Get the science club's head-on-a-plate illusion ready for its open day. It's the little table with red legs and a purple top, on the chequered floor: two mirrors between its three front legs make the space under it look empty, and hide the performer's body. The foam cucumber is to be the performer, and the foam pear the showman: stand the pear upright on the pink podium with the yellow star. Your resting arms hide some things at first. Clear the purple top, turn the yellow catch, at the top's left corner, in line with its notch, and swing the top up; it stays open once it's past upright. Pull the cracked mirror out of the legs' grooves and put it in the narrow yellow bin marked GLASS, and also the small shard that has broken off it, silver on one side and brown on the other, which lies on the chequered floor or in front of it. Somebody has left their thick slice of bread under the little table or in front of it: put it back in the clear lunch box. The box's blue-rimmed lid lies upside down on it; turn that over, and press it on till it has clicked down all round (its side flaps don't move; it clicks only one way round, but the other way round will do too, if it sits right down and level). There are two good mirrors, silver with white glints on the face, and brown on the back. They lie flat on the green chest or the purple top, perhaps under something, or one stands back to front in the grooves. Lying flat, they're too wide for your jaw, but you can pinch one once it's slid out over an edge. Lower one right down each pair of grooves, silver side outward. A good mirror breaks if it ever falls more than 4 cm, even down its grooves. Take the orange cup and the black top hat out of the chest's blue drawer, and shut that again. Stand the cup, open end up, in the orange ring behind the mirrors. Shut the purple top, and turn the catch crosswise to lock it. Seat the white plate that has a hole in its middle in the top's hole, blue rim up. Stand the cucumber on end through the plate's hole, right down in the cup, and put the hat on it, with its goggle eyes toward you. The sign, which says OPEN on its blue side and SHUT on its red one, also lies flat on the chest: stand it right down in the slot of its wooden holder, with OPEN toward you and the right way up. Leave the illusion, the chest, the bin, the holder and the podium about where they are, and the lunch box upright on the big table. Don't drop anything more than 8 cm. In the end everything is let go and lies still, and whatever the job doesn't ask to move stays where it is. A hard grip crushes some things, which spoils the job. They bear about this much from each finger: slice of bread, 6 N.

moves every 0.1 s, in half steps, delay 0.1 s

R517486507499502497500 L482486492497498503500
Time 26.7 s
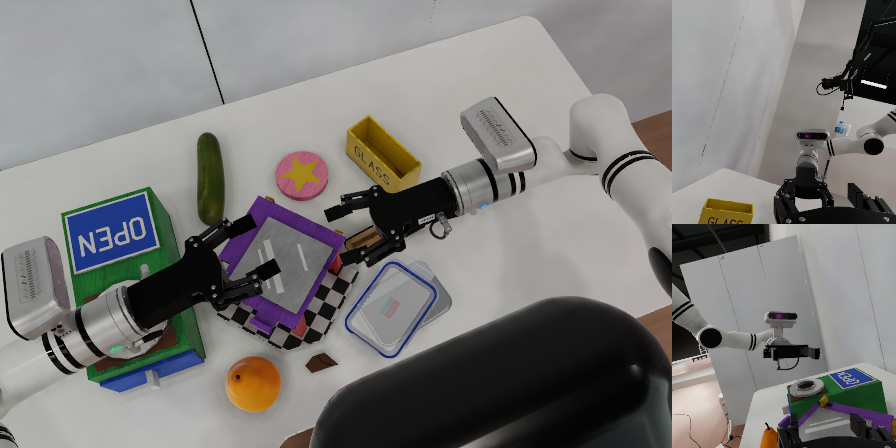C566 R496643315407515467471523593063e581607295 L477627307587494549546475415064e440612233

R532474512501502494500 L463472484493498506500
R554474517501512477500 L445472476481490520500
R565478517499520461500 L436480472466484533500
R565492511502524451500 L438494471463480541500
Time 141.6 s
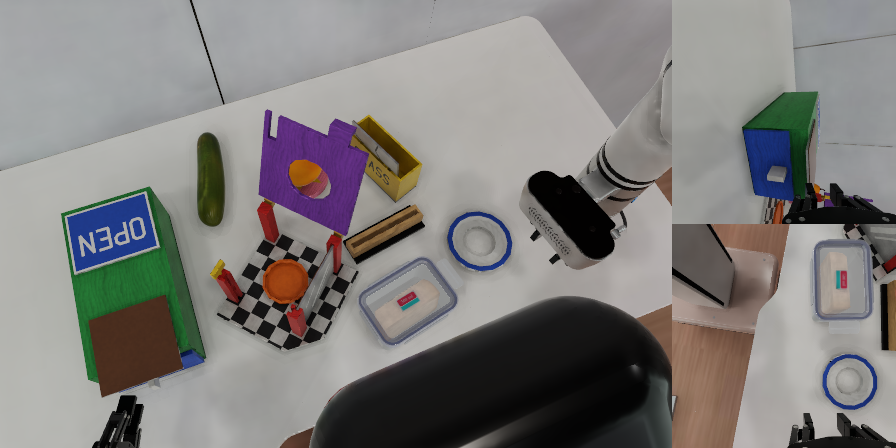C566 R566660320500600500447500585033e614561306 L436661269499528596499404528023e471603172

L497510516
L499520532
L500524546
L500522550
L500514541
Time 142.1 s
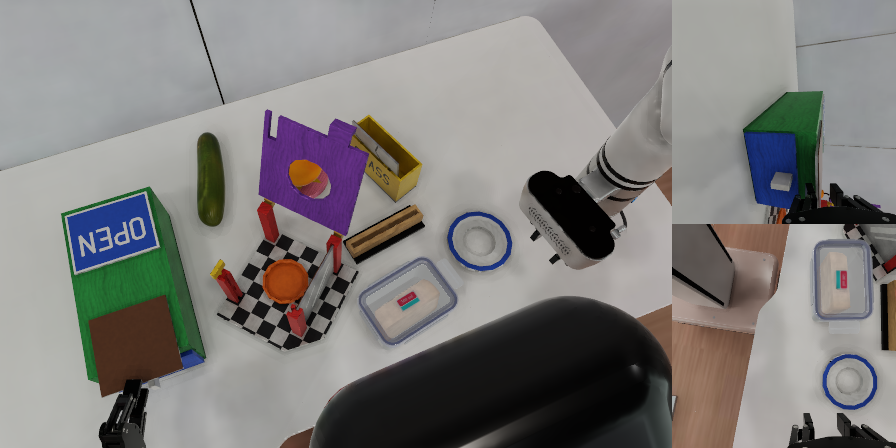C566 R566660320500600500447500585033e614561306 L436665275498528596499404528023e469605175

L500508530e482506506
L500506515500498500477e486498498
L497502503499498502477
L496502498497500501487
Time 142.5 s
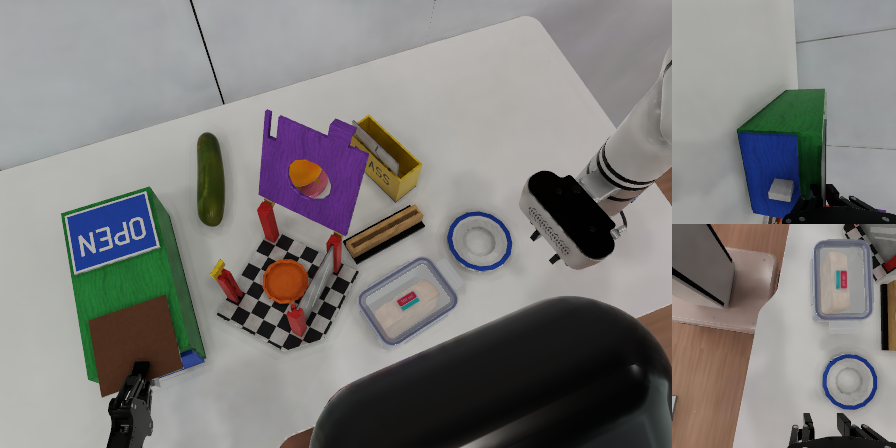C566 R566660320500600500447500585033e614561306 L436666281498527596499404527011e467607177

L497506497497500501492
L497506497497500501492
L499506497497500501492
L499506497
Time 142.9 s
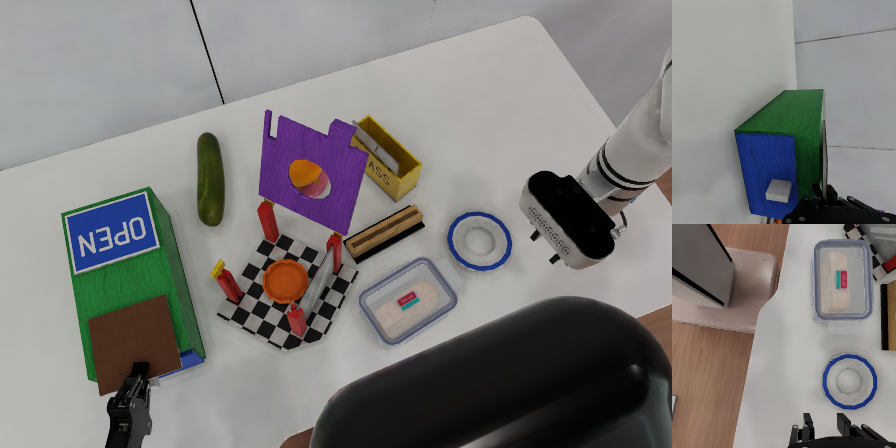C566 R566660320500600500447500585033e614561306 L436665281498527596499404527009e467607177

L497506497
L497508497
L497508497
L499506497
L499506497
L497508497
L497508497
L497508497
L499508497
L499484497
L497460497
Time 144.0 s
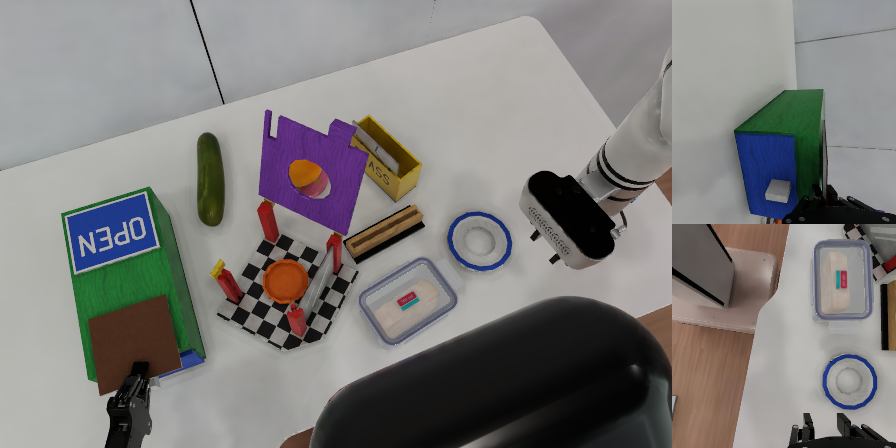C566 R566660320500600500447500585033e614561306 L436665281498527596499404527008e466606176

L503432499496504498493
L509422499490508493500
L517428507486512492500
L521444511485516489500
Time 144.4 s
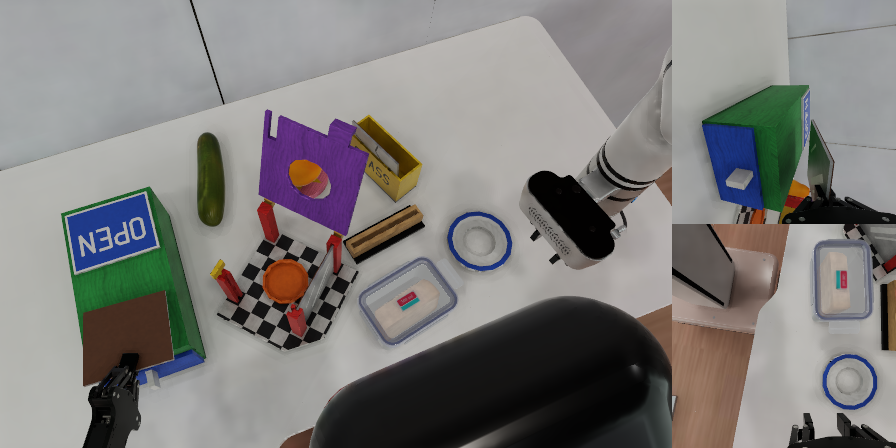C566 R566660320500600500447500585033e614561306 L438651282503531595494405531004e461598168

L522450514483518488500
L522448514485520489497
L534430521477528483497
L544412530469534476497
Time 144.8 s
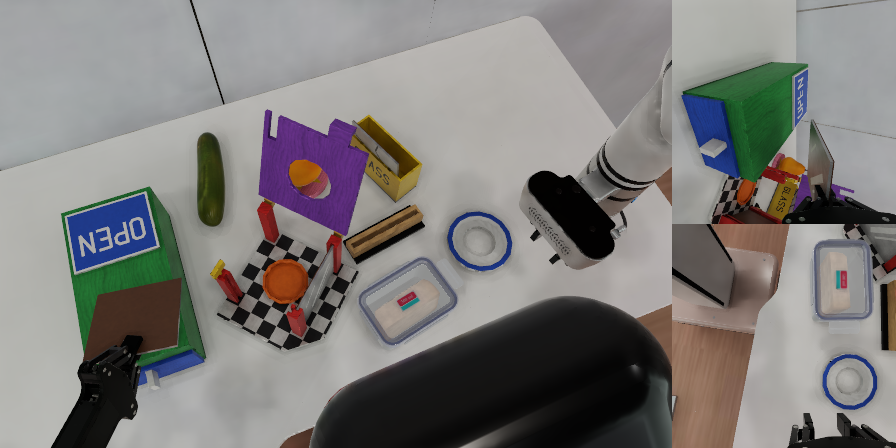C566 R566660320500600500447500585033e614561306 L443641285518541589486411544004e438583167

L550432535465544489497
L553468534461546499497
L542484529469538506497
L528486527479530508497
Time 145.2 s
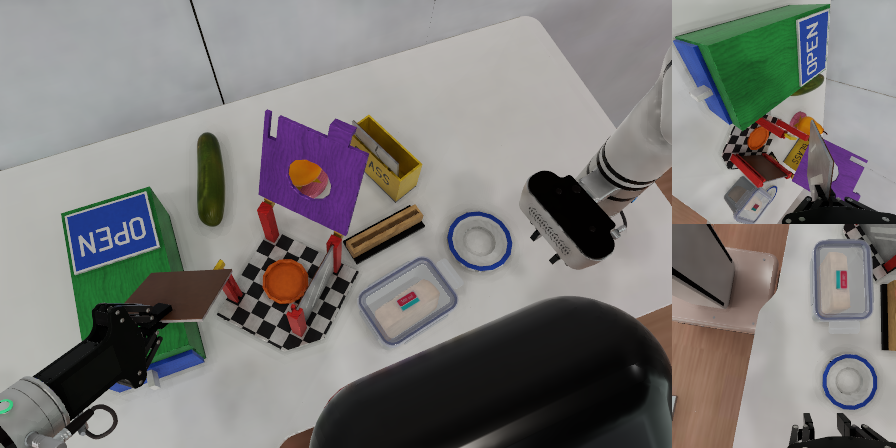C566 R566660320500600500447500585033e614561306 L453631290544559568490428569004e408556190

L526492520482524507497
L528492521482524506497
L535494526471528512497
L543494532460532518497
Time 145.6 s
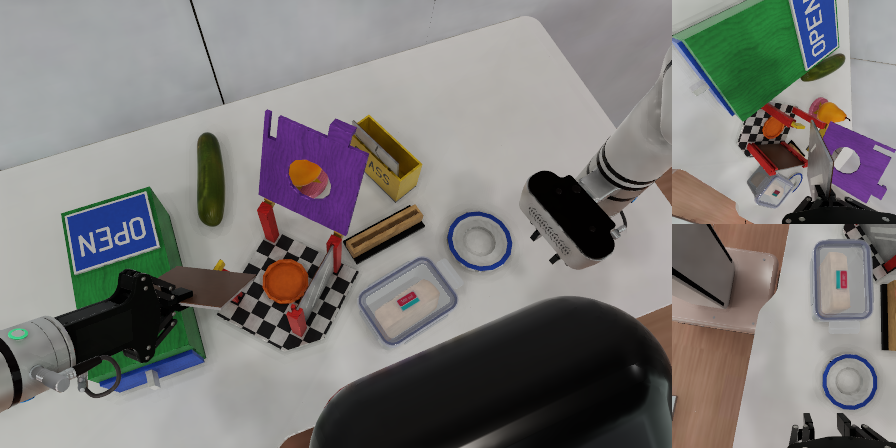C566 R566660320500600500447500585033e614561306 L458631293551571548505442581004e404546211

L550486537459538524497
L549488534458536526497
L550494526458532526497
L550498521458530526497
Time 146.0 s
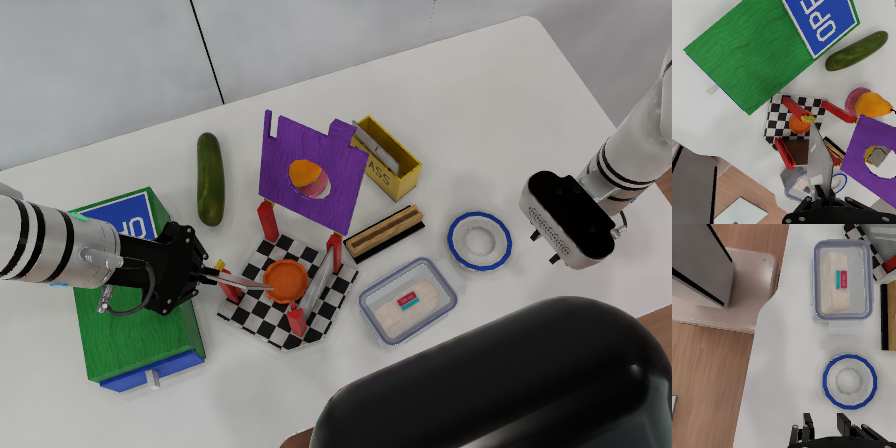C566 R566660320500600500447500585033e614561306 L464631299545589513528472592004e411540242

L546512515465526522497
L540528508470522515497
L524540499482514507497
L518544494492506503497
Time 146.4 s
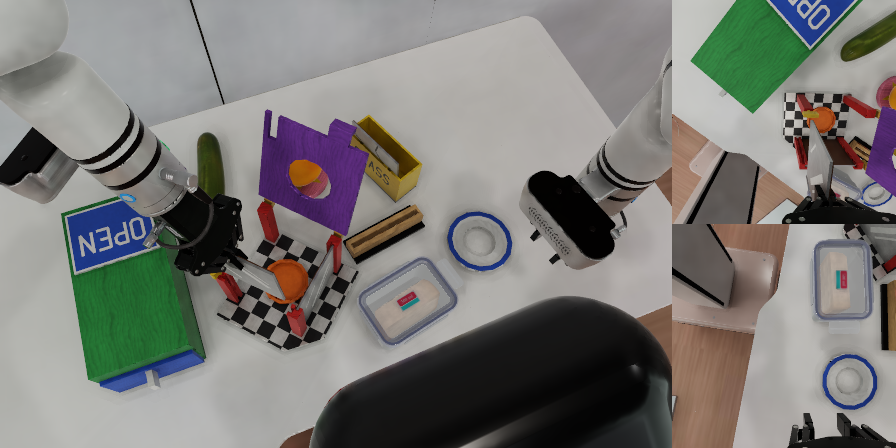C566 R566660320500600500447500585033e614561306 L470634303532594487544497590004e428544265

L505528493
L503510499e499516502
Le498510499
L502500496
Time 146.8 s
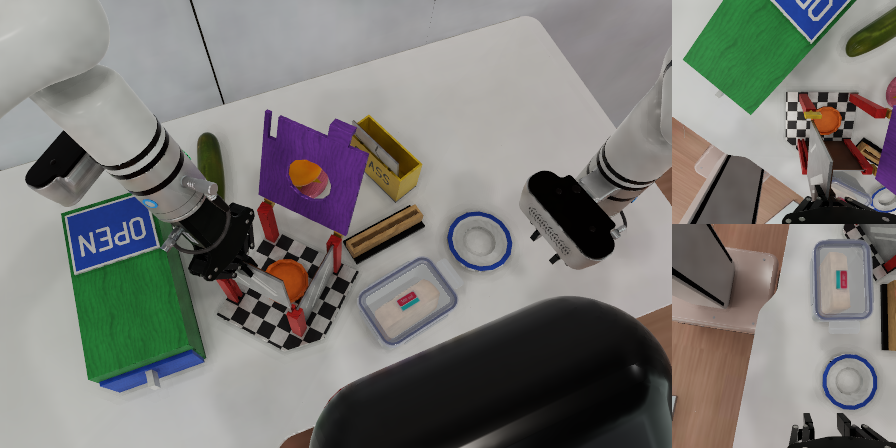C566 R566660320500600500447500585033e614561306 L472639303531594485545500589004e431548268

L502500496
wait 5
L503504499
L502510501
L504512502501500503497
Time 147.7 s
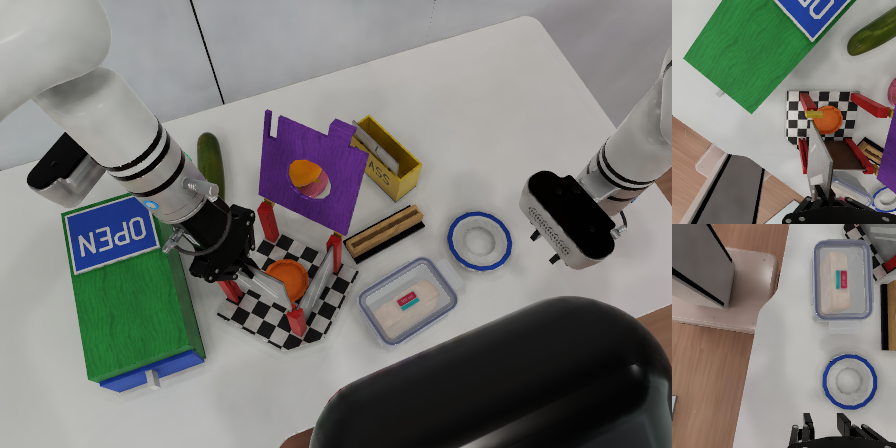C566 R566660320500600500447500585033e614561306 L472639303531594484545500589004e431549268

L501514503
L502512501
L499510502
L500510500
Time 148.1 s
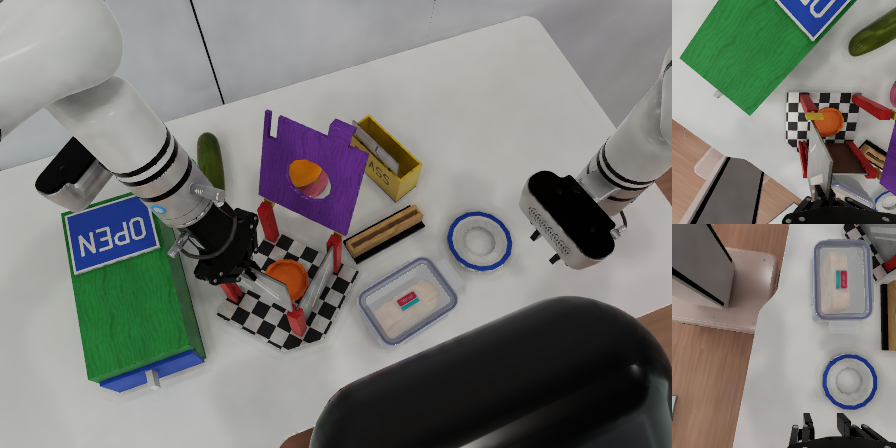C566 R566660320500600500447500585033e614561306 L472642303530594484545500589004e431550268

L499510502
L499510502e498518499
L500500500
hold
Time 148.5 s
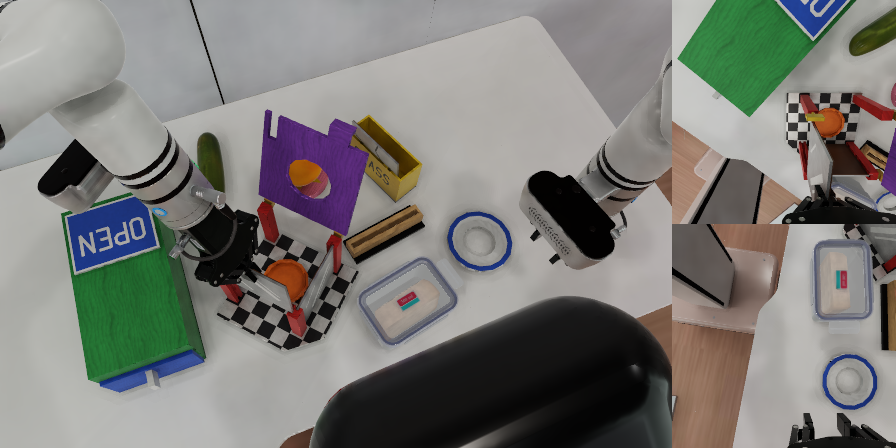C566 R566660320500600500447500585033e614561306 L472643303530594485545500589004e431551268

hold
hold
hold
L499488502
L498474504
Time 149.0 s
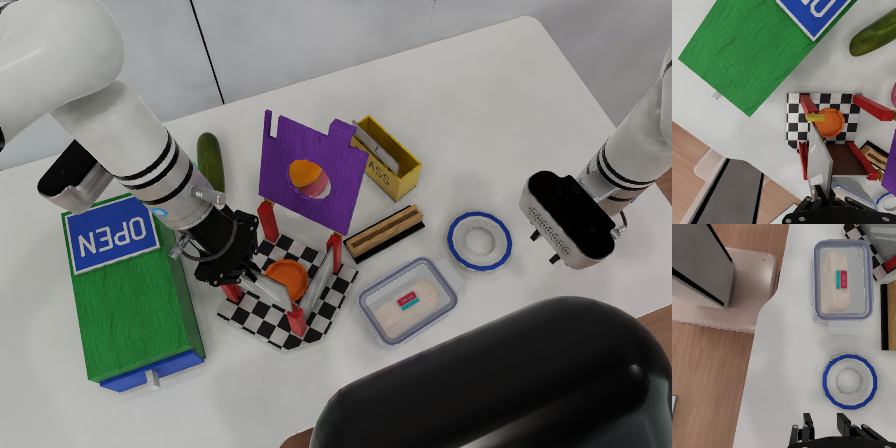C566 R566660320500600500447500585033e614561306 L472642303530594485545500589004e430551268

L500476504
L499488506
L498496504
hold
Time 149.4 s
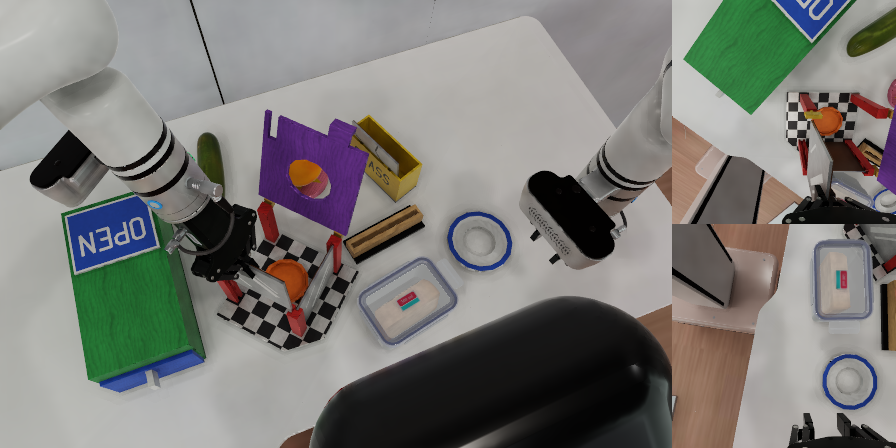C566 R566660320500600500447500585033e614561306 L472639303530594484545500589004e431550268

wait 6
L502504501
L502510501
L500514500501500503497
L497516501
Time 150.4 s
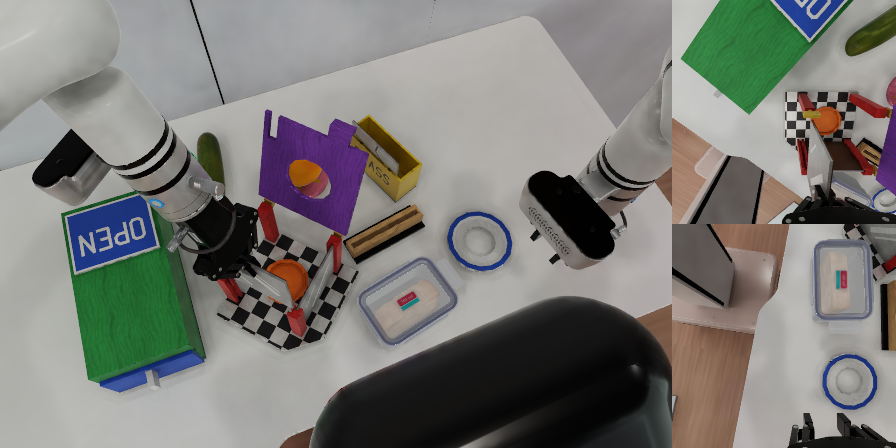C566 R566660320500600500447500585033e614561306 L472640304530594485546500589004e431550268

L498514499
L498512499
L498510499
L498512499
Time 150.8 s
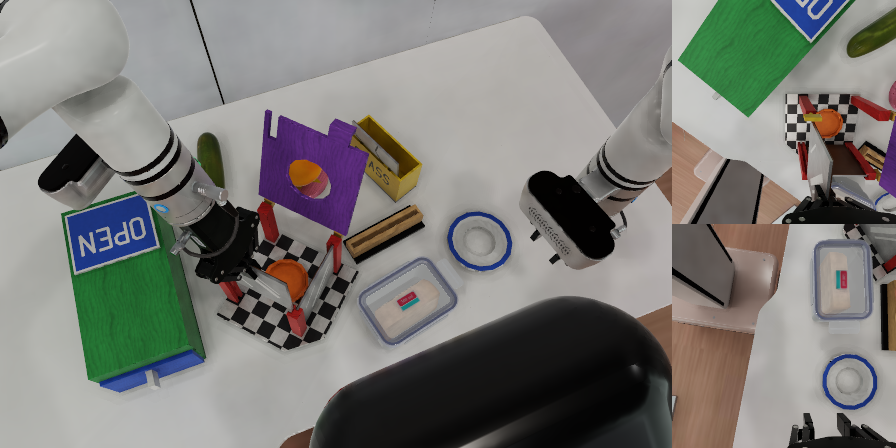C566 R566660320500600500447500585033e614561306 L472642304529595485546500589004e431551268

L498512499
L500500500
L500500500
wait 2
L497488501
L497476501
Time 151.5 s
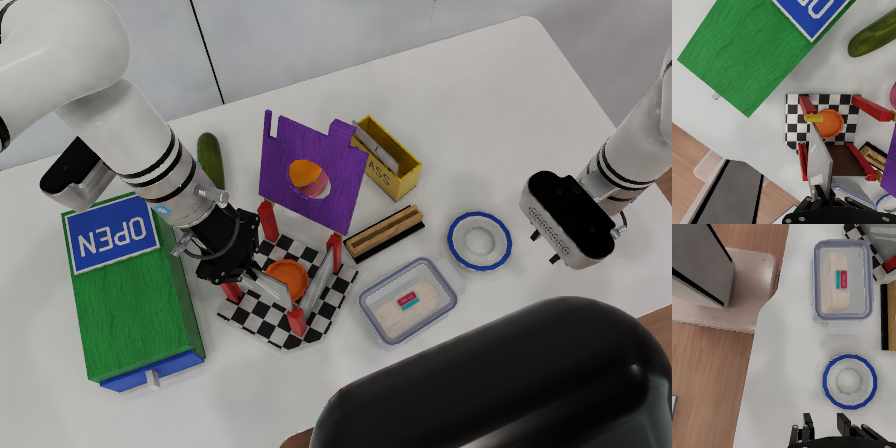C566 R566660320500600500447500585033e614561306 L472642303529595485545500589004e431551268

L497480501
L498492499
hold
hold
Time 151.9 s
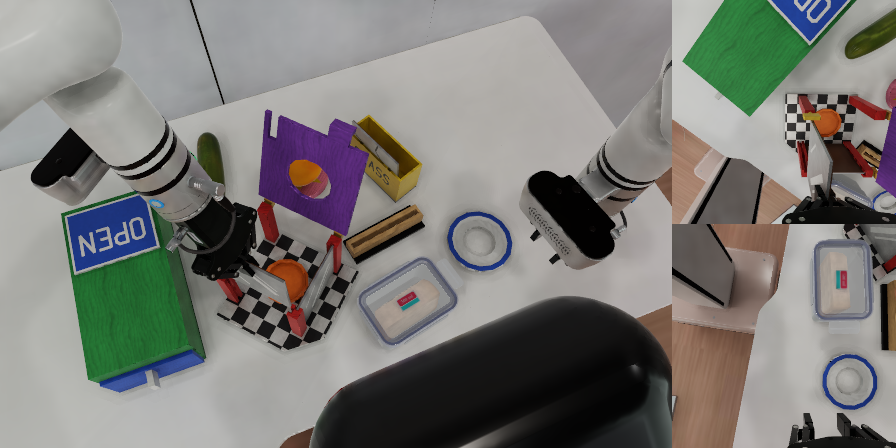C566 R566660320500600500447500585033e614561306 L472640304529595485545500589004e431550268

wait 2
L500504500
L500510500
L502512501
L500514500
L499514502
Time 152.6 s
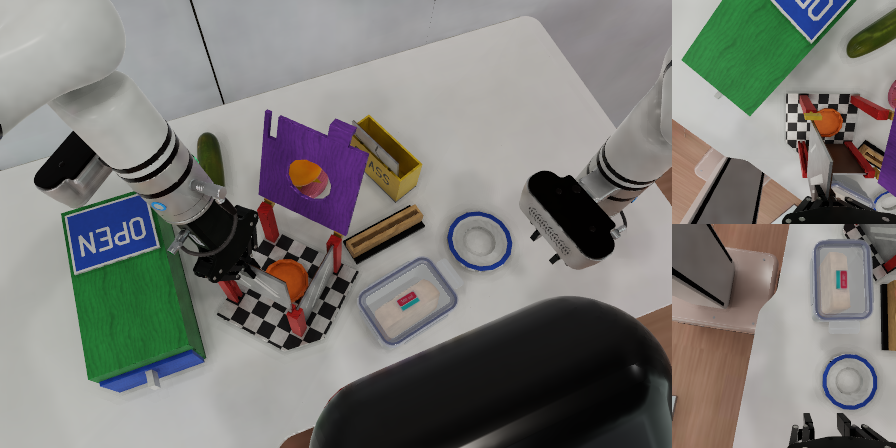C566 R566660320500600500447500585033e614561306 L472641303529595485545500589004e431550268

L498512499
L499510502
L499510502
L500512500
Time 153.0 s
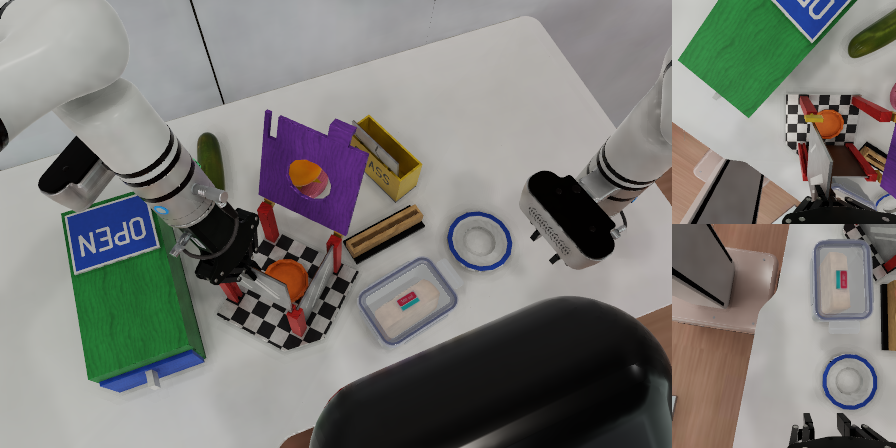C566 R566660320500600500447500585033e614561306 L472643303529595485545500589004e431551268

L499512502
L499512502
L499514502
L499510502
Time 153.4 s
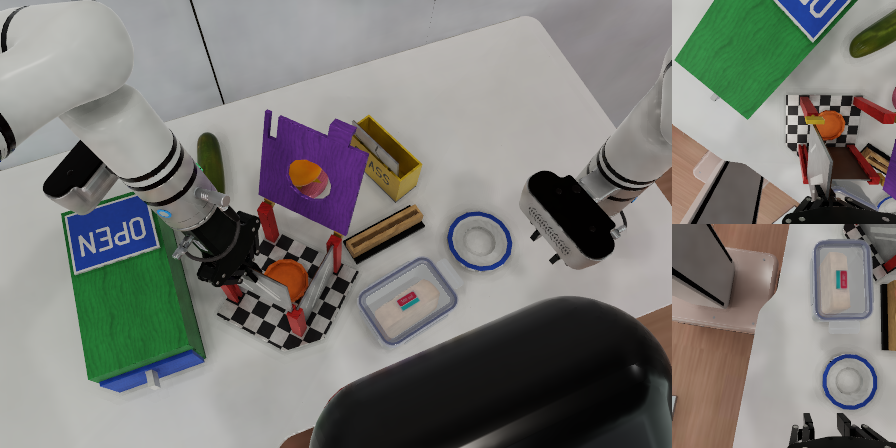C566 R566660320500600500447500585033e614561306 L472645303529595485545500589004e431553269

L500506500
hold
hold
hold
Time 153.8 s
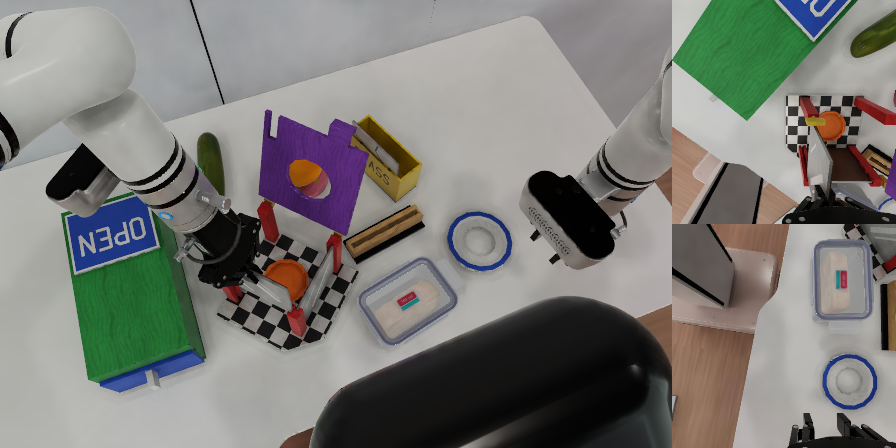C566 R566660320500600500447500585033e614561306 L472646303529595485545500589004e431554269

hold
L499520502
L499538502
L500552500
L502556501
L502558501
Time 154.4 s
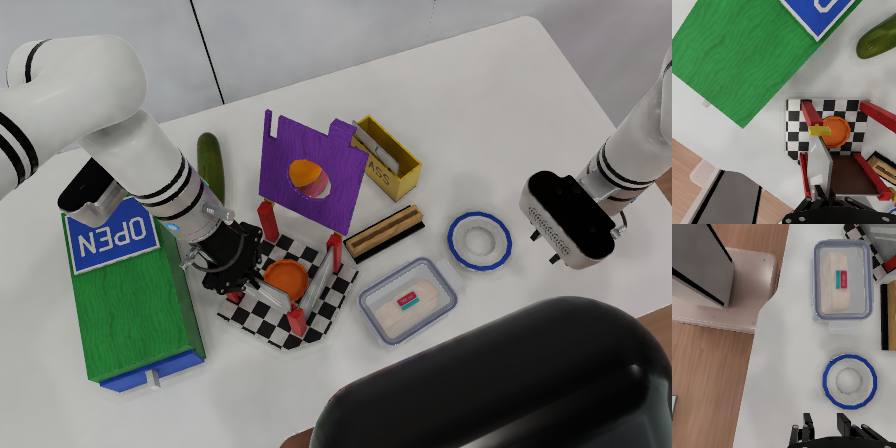C566 R566660320500600500447500585033e614561306 L472653304529595485545500589004e432558269

L502558501
L502554501
L503550499
L503536499e504534495
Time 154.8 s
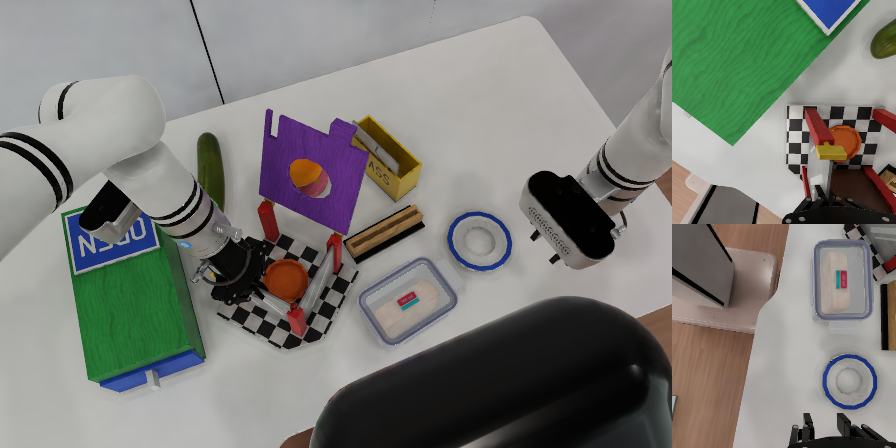C566 R566660320500600500447500585033e614561306 L472664304529595485545500589004e434565270

L502526501e502528494
L501514498500500500519
L502504501500500500519
L500500500500500500515
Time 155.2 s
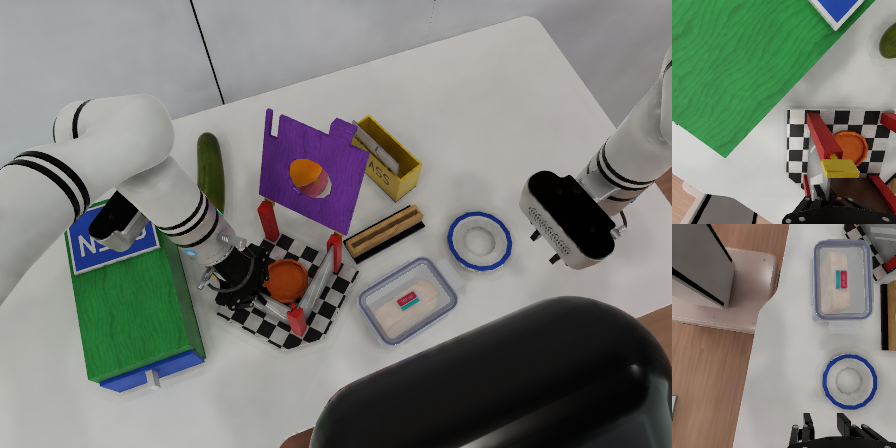C566 R566660320500600500447500585033e614561306 L472668304529595485545500589012e436570270

hold
hold
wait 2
L499478497501496498500
L497456497503492497500
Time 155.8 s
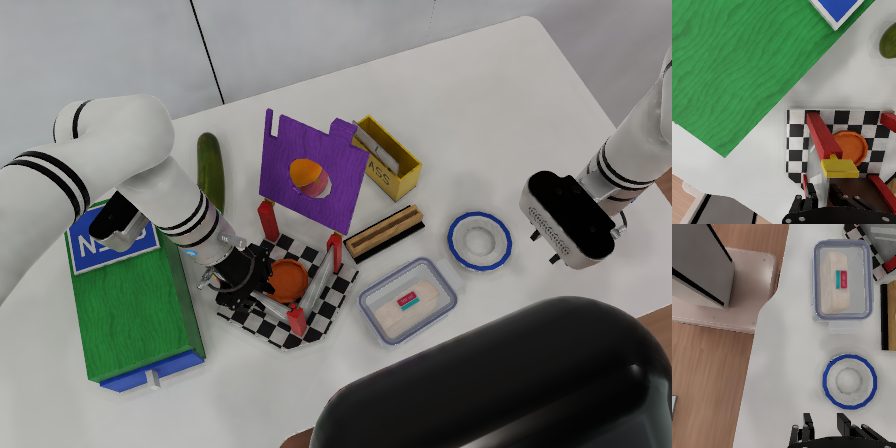C566 R566660320500600500447500585033e614561306 L472668303529595485545500589021e434569269

L486452492510478491500
L477458483514464487500
L465468476516452483505
L463476475519446482505
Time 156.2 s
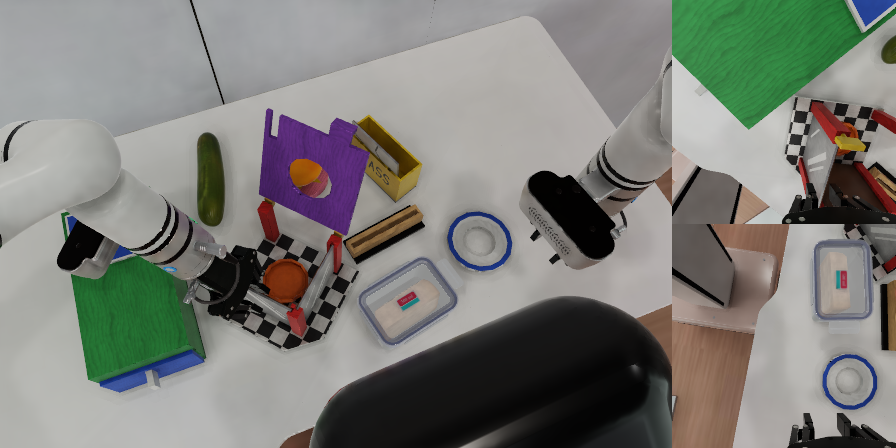C566 R566660320500600500447500585033e614561306 L471659300538592498527491596022e420562258

L460480472519444482505
L460480472519446480500
L460484472519446480500e454492369
L461488468517444481500
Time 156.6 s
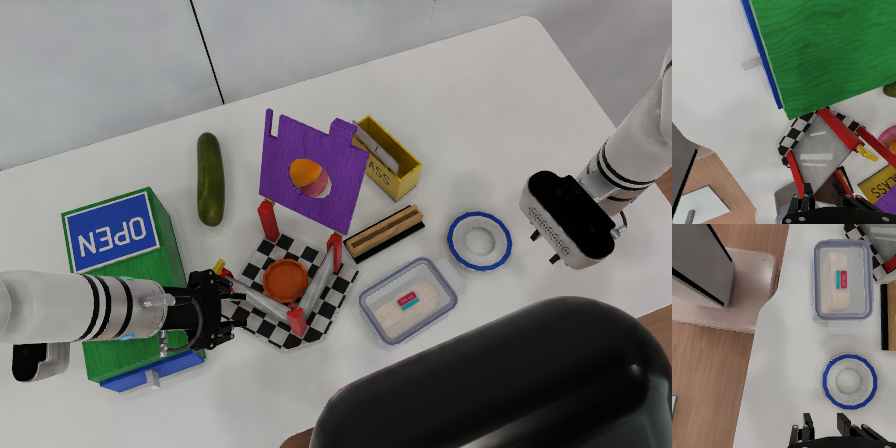C566 R566660320500600500447500585033e614561306 L466654295547584526488477596027e405558235

L463494465517444481500
L464496467519446480500
L464498467519446480500
L466500468518444479500
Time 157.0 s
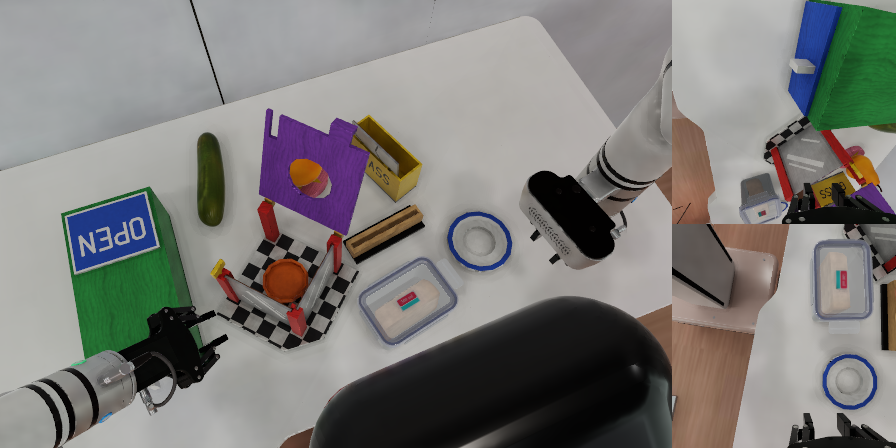C566 R566660320500600500447500585033e614561306 L459653289543572555449470580027e402557213

L466502468515442480500
L469502467516442478500
L472510464518444477500e554582364
L475520463518446477500e575590365
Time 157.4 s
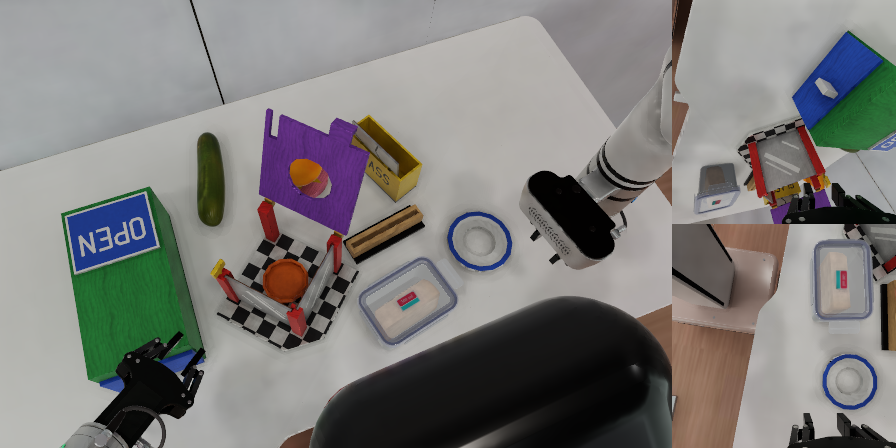C566 R566660320500600500447500585033e614561306 L453652284526558577418470550027e406565197

L472542458517444477500
L475548463518444477500
L477550468518446479500
L478550471518446479500e607584453
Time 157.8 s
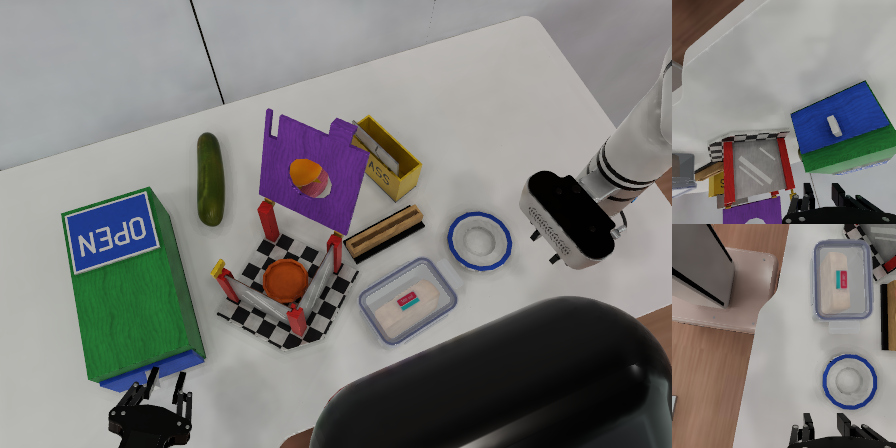C566 R566660320500600500447500585033e614561306 L446660276501545589402481511027e421582178

L478548471519448480500e615578465
L479548467519448480500
L483536478515460485500
L491526485511472490500
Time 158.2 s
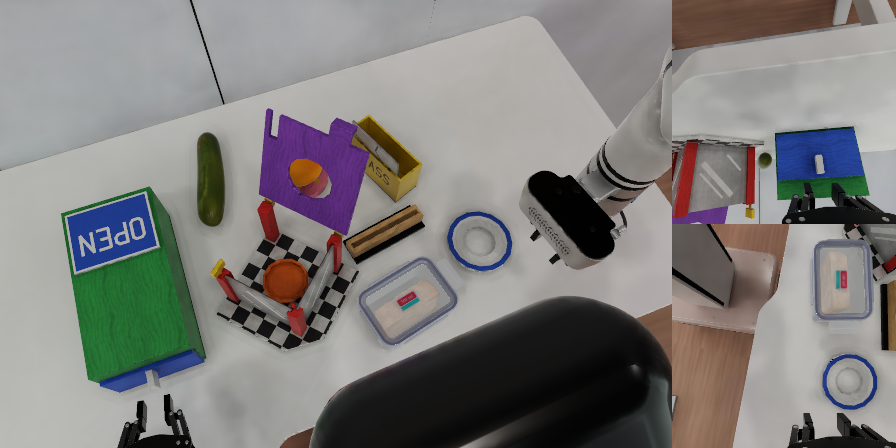C566 R566660320500600500447500585033e614561306 L440670269474536590404496474027e440597173

L496512494505486493500e539518499
L503504499e522504494
hold
hold
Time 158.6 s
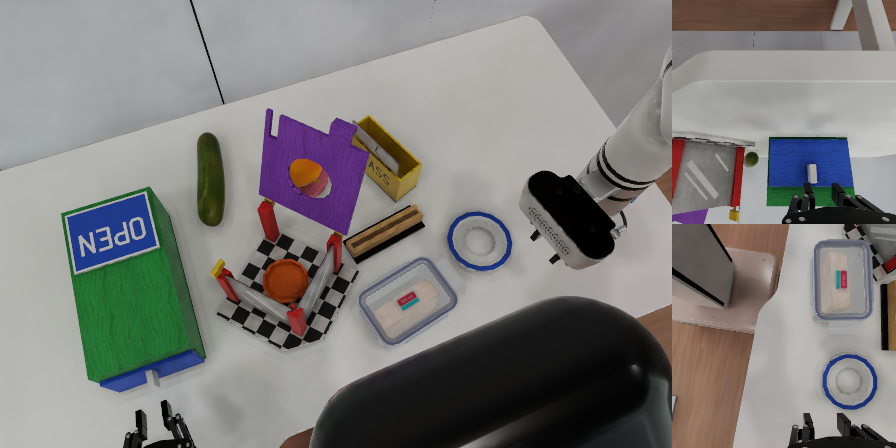C566 R566660320500600500447500585033e614561306 L439672268467534588406500465027e447601173

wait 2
L495508517
L489514535
L487518546
L487518546
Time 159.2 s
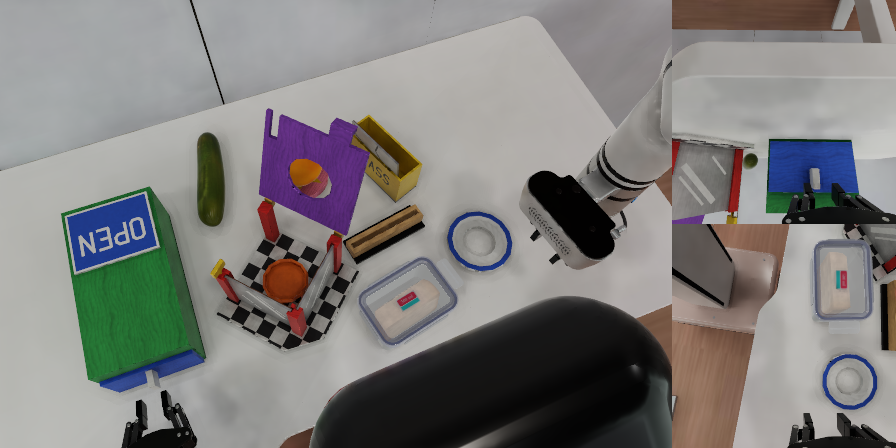C566 R566660320500600500447500585033e614561306 L438674272467534588406501465027e447602175

L491514537
L493510527e506514516
L496506514499500502473
L500502504499500502473
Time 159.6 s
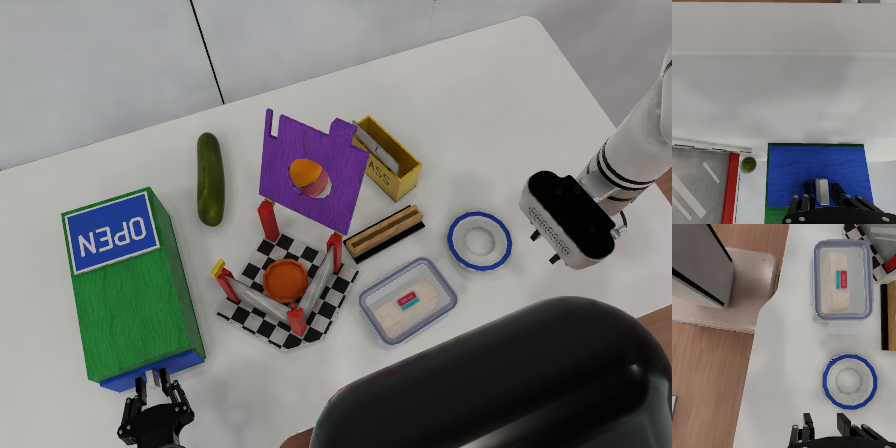C566 R566660320500600500447500585033e614561306 L436676279467534588406501465022e447606179

L501504498500500500483
L500502500500500500492
L500502500500500500492
L500502500500500500492
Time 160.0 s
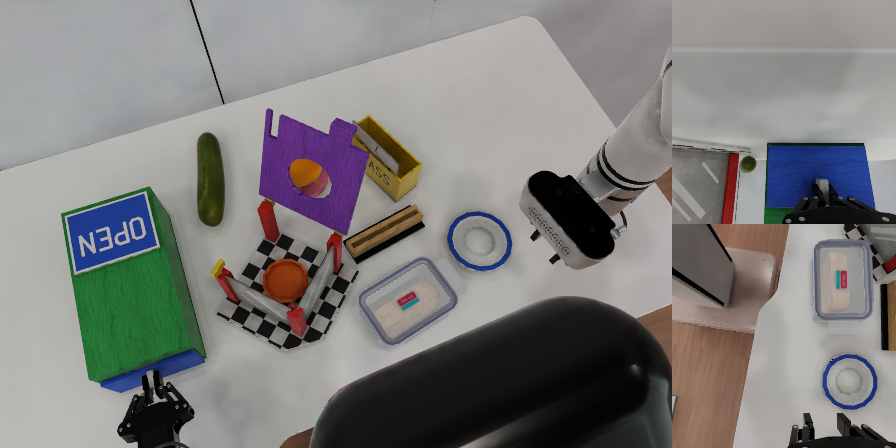C566 R566660320500600500447500585033e614561306 L436676279467533588407500464009e448606179

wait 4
L509502478
L517502455
L524502439
L525502432
L526502429
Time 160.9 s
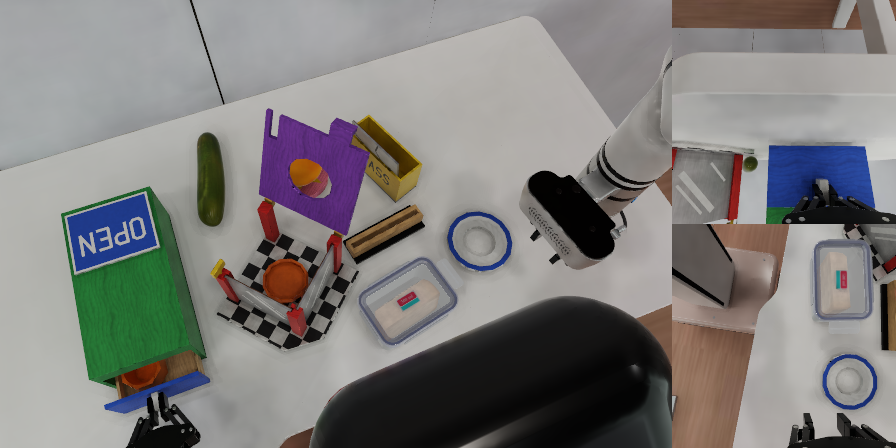C566 R566660320500600500447500585033e614561306 L439676271466533588407501464009e450604176

L526502429
L525502437e532482472
L523502442e535484474
L518502453
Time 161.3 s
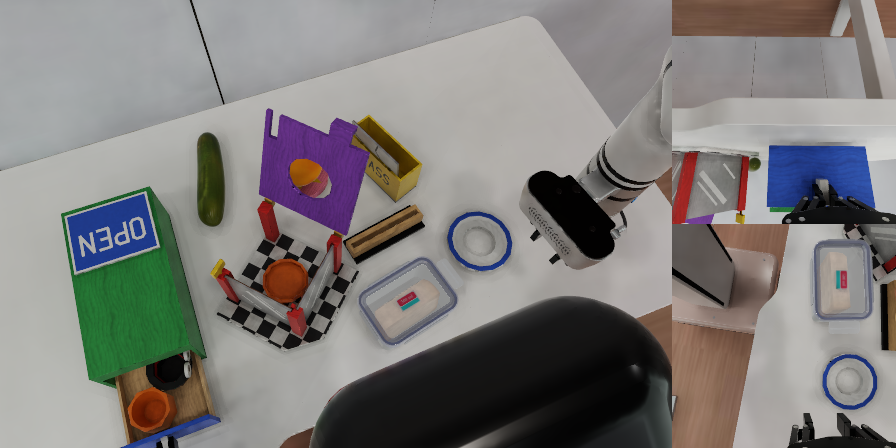C566 R566660320500600500447500585033e614561306 L444676258467533588407501465009e454601172

L513502464
L508502482497500501520
L503502493497500501520
L502500496500500500517
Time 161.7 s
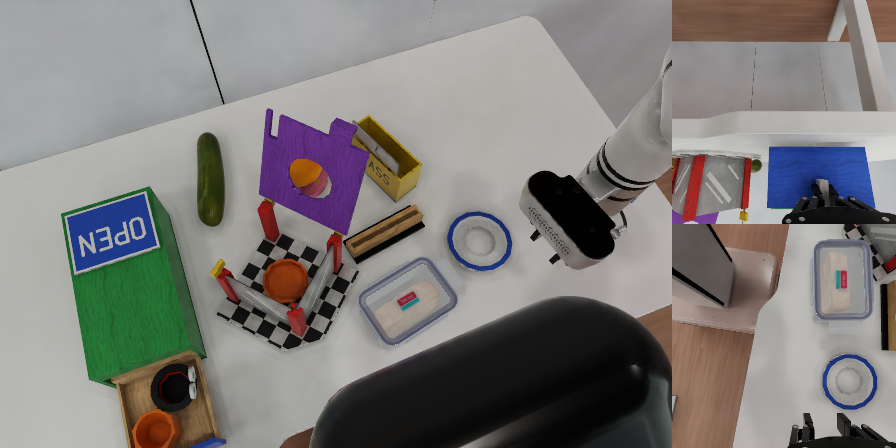C566 R566660320500600500447500585033e614561306 L446677252467534588407500465017e457600170

Le511496496
Le511496496
hold
hold
